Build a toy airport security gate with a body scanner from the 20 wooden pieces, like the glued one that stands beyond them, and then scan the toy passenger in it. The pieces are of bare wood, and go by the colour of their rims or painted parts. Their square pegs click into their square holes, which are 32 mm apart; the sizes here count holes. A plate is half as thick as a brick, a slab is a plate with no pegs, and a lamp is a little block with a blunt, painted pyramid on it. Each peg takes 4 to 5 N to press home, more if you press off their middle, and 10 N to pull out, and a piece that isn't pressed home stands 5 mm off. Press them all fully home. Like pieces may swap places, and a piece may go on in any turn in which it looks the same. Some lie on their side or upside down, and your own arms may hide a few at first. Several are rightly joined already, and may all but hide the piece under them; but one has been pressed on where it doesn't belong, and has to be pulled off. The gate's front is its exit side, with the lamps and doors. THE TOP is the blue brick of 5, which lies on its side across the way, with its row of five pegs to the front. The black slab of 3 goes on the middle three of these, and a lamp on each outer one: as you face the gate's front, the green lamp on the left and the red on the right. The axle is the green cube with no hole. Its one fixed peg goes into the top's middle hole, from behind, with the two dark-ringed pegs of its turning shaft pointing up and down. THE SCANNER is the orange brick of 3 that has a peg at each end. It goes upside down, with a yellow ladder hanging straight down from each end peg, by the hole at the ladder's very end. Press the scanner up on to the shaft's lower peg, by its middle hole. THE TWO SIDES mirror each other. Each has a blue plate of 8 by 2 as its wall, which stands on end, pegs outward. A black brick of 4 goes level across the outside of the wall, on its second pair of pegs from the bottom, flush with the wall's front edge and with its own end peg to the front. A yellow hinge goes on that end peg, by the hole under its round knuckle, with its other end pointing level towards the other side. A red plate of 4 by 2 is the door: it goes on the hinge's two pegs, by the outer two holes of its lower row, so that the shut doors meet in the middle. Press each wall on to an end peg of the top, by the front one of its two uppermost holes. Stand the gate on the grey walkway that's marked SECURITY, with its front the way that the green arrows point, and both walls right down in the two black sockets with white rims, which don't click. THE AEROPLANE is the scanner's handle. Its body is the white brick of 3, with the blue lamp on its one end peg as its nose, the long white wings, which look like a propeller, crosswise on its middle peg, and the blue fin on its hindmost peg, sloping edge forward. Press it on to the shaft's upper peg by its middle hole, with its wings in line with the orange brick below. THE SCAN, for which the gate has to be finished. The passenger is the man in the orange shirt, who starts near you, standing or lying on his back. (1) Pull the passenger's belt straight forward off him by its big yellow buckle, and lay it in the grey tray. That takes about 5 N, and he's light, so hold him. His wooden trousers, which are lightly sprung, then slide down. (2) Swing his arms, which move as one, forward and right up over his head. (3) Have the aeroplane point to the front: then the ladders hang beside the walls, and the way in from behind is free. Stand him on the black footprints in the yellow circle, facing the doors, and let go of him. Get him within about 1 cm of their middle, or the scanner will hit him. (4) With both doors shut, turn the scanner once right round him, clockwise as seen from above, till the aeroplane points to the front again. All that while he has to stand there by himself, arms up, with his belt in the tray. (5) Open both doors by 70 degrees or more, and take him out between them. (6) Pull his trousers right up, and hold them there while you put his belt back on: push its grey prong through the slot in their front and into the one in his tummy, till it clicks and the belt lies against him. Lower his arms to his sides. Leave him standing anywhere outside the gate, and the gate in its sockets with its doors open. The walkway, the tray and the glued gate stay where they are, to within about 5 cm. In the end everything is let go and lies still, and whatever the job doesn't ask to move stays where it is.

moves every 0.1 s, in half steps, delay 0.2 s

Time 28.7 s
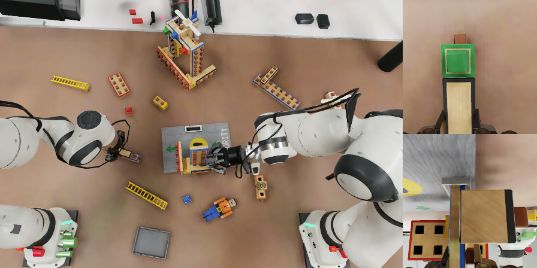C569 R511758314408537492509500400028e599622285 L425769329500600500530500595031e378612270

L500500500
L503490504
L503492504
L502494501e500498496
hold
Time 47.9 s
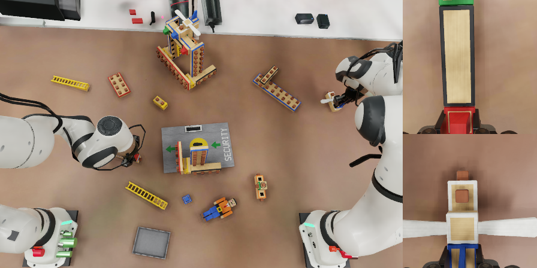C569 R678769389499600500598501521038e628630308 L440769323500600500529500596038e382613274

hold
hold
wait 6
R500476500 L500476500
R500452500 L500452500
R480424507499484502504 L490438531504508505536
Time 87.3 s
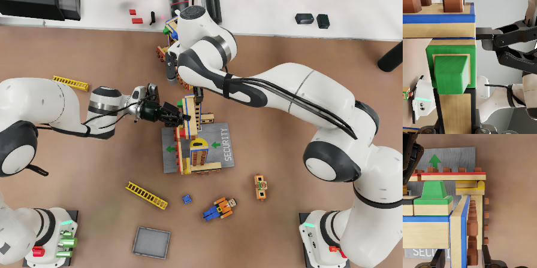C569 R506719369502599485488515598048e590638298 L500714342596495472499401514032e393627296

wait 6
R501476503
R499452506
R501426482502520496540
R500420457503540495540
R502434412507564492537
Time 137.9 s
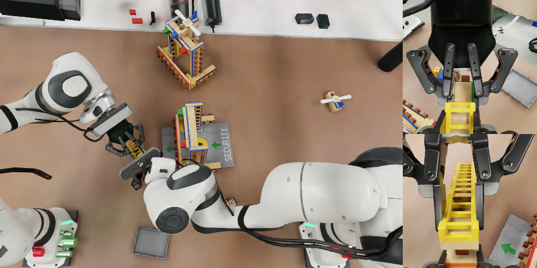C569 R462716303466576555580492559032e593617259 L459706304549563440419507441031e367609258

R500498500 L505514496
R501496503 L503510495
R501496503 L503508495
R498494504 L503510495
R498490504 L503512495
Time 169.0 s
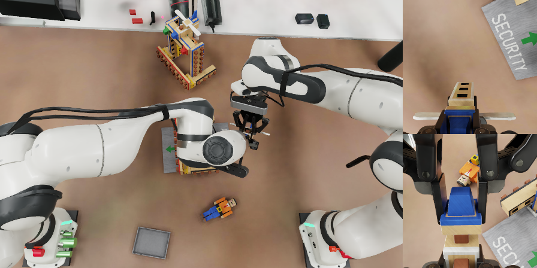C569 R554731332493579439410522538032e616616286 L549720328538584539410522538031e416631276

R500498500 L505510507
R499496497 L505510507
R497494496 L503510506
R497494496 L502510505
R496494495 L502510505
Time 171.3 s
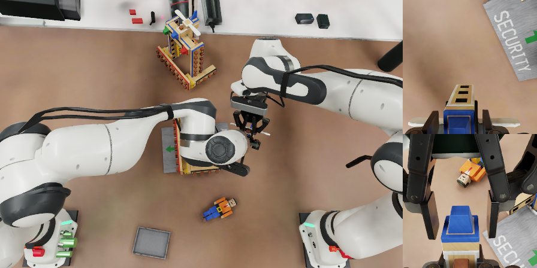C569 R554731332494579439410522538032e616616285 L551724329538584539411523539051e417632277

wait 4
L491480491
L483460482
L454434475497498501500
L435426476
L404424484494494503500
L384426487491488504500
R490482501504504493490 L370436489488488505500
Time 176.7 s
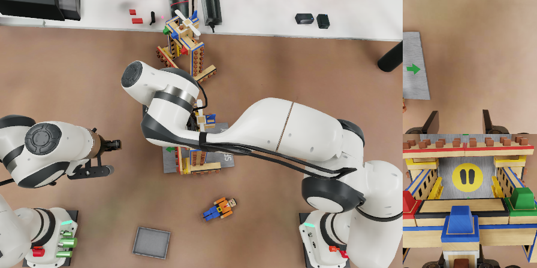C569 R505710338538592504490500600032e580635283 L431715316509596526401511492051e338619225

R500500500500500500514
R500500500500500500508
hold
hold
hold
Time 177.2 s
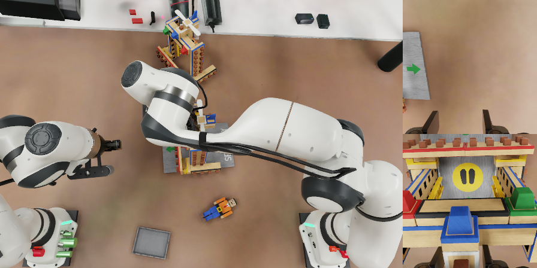C569 R505710338538592504490500600046e580635282 L431715316509596526401511492051e338619225

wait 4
R489480499
R481458497
R487426482497498505500
R497410471496496512500
R522418451490494522500
R529456454492494519500
R544470444490494527500
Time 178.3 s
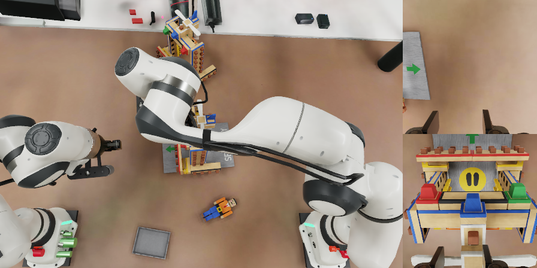C569 R503692331530595501487503599046e586630278 L431715316509596526401511492051e338619225

R543486428487490532500
R544488440490494527500
R550506432491492529500
R520516454493494521500
R542532443494494528500
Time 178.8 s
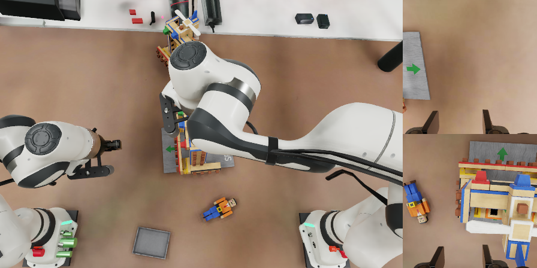C569 R512687316507600493479508597046e612610264 L431715316509596526401511492051e338619225

R529528454494494519500
R546554436492494532500
R550574425489490537500
R563602409490490544500
R557620419495492538500
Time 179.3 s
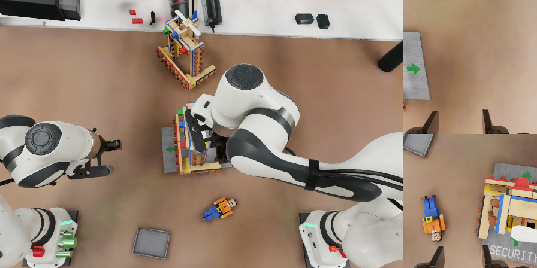C569 R522696301482597484470510595046e630606249 L431715316509596526401511492051e338619225

R538618430494492536500
R525624441495494531500
R520626447495494531500
R516616454497496526500
R520608463498496521500
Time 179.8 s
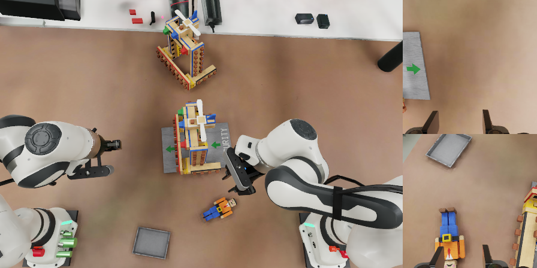C569 R533728282454586476461504592046e644607241 L431715316509596526401511492051e338619225

R525592470498496517500
R527584471499498515500
R522564480499498511500
R516546483501498507500
R506518494
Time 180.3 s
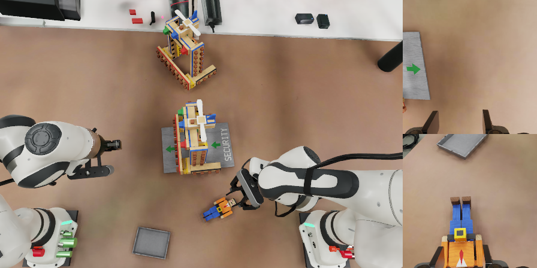C569 R540752274443578473458501591046e635605251 L431715316509596526401511492051e338619225

R504506497
hold
hold
R487516491
R470532484500496500500
R460550481
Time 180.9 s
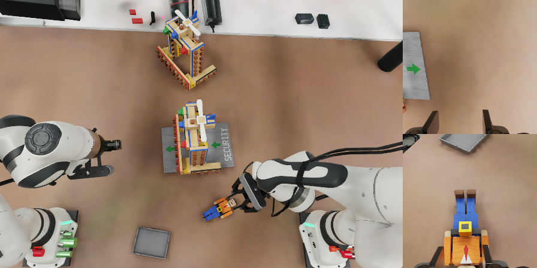C569 R540754272442577473458500591046e627606254 L431715316509596526401511492051e338619225

R460552485
R468540487
R473532487
R485518494
R496508498
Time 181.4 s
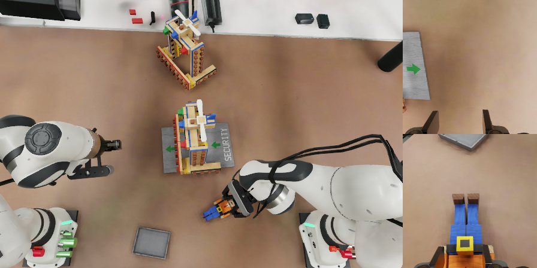C569 R531765268442577472456500590046e613609257 L431715316509596526401511492051e338619225

R503498499500500500460
R503498499500500500460
R503500499498500499460
R503500499498500499468
R502500501500498500477
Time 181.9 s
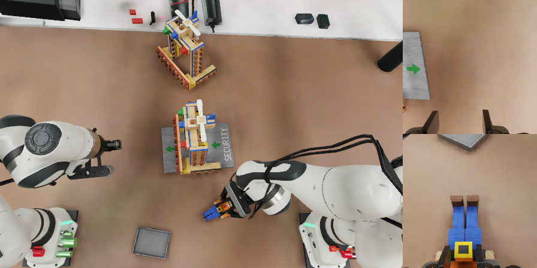C569 R530766268442577472456500590022e609610258 L431715316509596526401511492051e338619225

R502500501500500500481
R500500500500500500481
R500500500500500500481
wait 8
R497478501500502500490 L501476503496496498500
R495456502501504498490 L502454505492494498500
R469440511502526488490 L482412495486488497500
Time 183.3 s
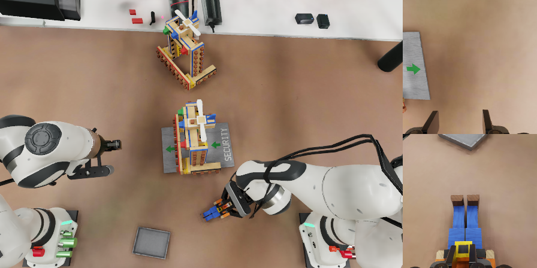C569 R530765268443577472456500590019e611609257 L431714316509596525401512490051e337619224

R447440519505548478490 L465388481481482497500
R438458514508546477490 L440378459481482497500
R449470511503538481490 L431388447480484498500
R467484519500530484490 L431418442485486499500
R466480520500528487490 L435432447487488500500
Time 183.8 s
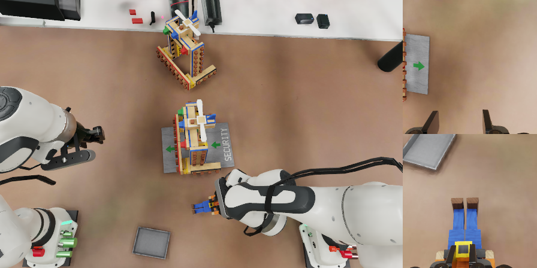C569 R519752272448585493487501599019e616608252 L421687310509599511404512475051e331624220

R461476509500530487490 L463486467493494501500
R461478509500532484490 L489524487
R457476513498538483490 L504534502
R454470514497542480490e511498522 L504510502
R453470511496548478490e505500521 L500492500
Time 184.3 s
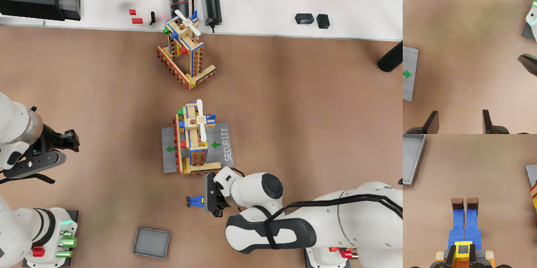C569 R513749276455589500504502600019e614608252 L412684303509600505405510469051e326630214

R454472514497552476490e496502520
R455472524499556472490e485504519
R457472534501558473490e476508519
R453472541501556473490e467510519
R453470541502550476490e463512519
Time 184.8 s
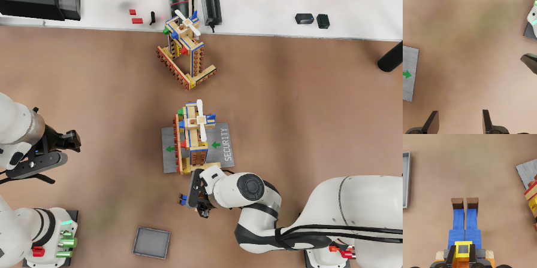C569 R505744275466594504527506596019e613608255 L412683303509599505405510469051e326630214

R450470534497544480490
R449474518492538485490
R450478512488540484490
R447474514486542483490
R437468520482548483490
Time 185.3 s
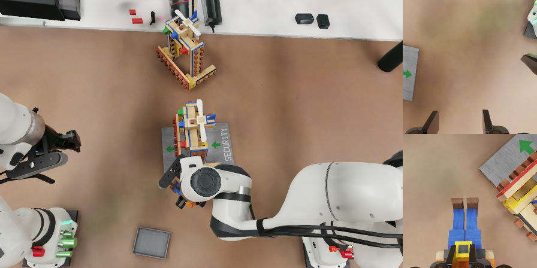C569 R494737283486599509565502576019e603613259 L412683303509599506405510469051e326630214

R431468522479554484490
R413460526472566485490
R401454528466576484490
R396454532460580490490
R394456532460580494490
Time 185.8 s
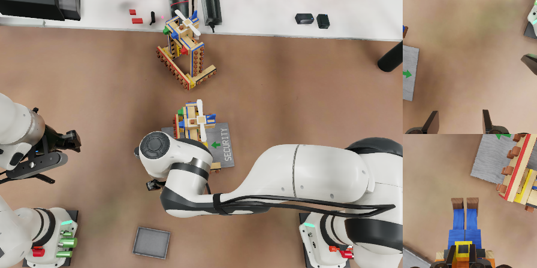C569 R475728289499599490596503528019e587624267 L412683303509599506405510469051e326630214

R395460530462578502490
R397458526462578507490
R399462527465576515490
R402466529470574518490
R404472526474574522490
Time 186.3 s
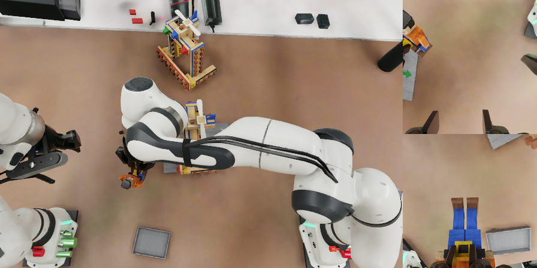C569 R451719297481591463591503459019e575638278 L412683303509599506405510469051e326630214

R404474521477574526490
R421480521482566524490
R434484517488554523490
R453490511491538516490
R468494508494526511490
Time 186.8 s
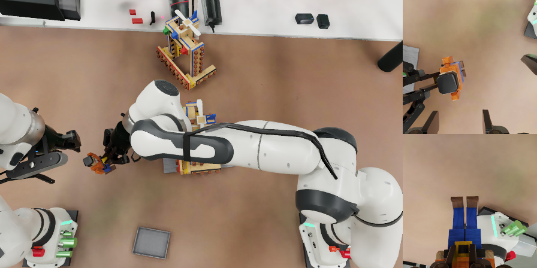C569 R426711305437573473543503410019e576637277 L412683303509599506405510469051e326630214

R485496503495512504490
R493496501
hold
hold
hold
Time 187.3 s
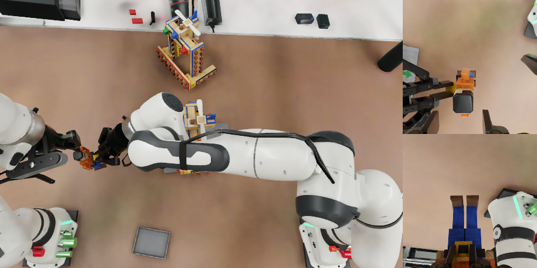C569 R422711307431570479532503405019e575637275 L412683303509599506405510469051e326630214

hold
L503522499501500503500
L507544499499500506500
L508560502
L508558507501500503500
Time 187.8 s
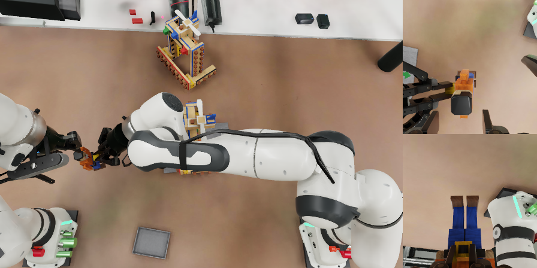C569 R422711306431569479532502405019e575637275 L413687302507600505405508469051e326630214

L504548505
L503542504
L501520503
L499504502
L499496502499500502460
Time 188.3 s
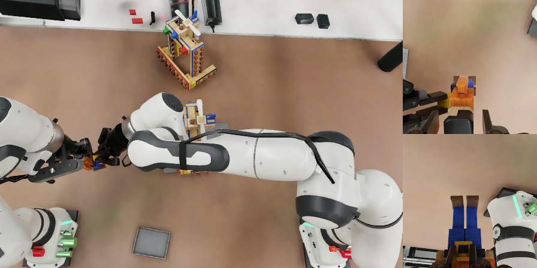C569 R422711306431569479532502405019e575637275 L414699303506600506405507469051e327629214

L498498499499500502460
L500498500499500502460
L499498502500500500463
L499498502500500500471
L500500500500500500471
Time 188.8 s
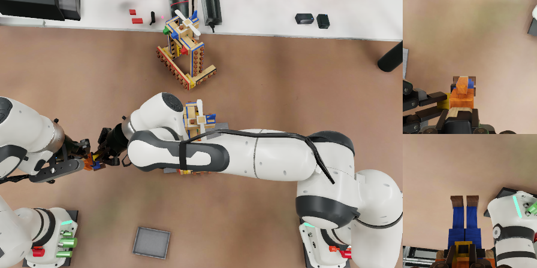C569 R422710306431569479532503405019e575637275 L414698303506600505405507469029e327629215

L500500500500500500471
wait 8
R505500503501498498490
R512498504
R517498507502500496490
R519498506503500495490
R518500505502500492490 L496502498
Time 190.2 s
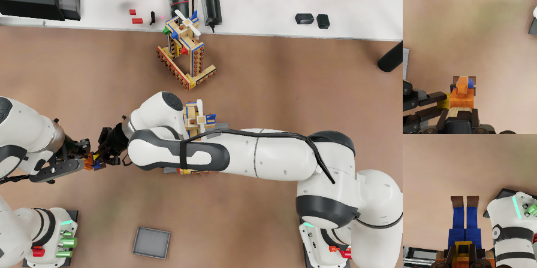C569 R423710307432570479532503405019e576636275 L414698303506600506405508470029e327629215

R512498504502502492490
R509496505503502495490
R509496505503502495490
R513498505
R515498506
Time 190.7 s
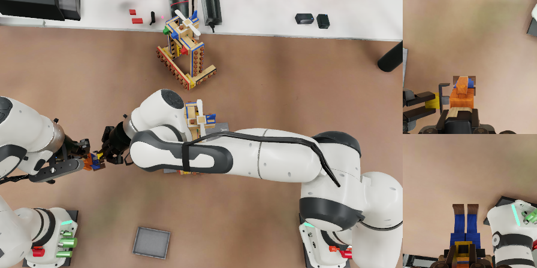C569 R426710308436574480532503405019e577634274 L414698303506600505405507469029e327629215

R510498503
R504498502
hold
hold
hold
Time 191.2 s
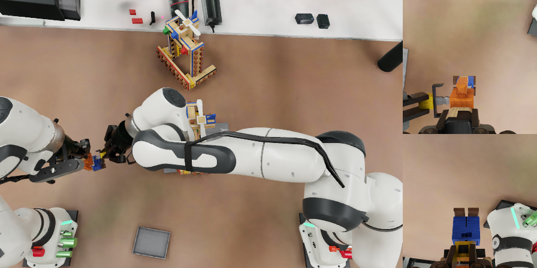C569 R428710308436575481532503405019e578633274 L414698303506600505405507469029e327629215

hold
hold
R521500502500498500490
R543502500501496498490
R539518448500486496490
R519534394502476492490
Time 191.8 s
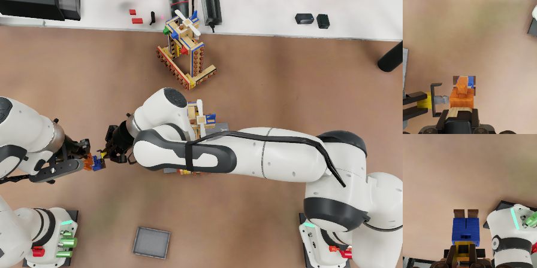C569 R432710309437575480533503406019e579632273 L414698303506600505405507469029e327629215

R504554366502470492490
R508558375503468490490
R520560383500462491490
R523560383499460493490
R529568384497456496490
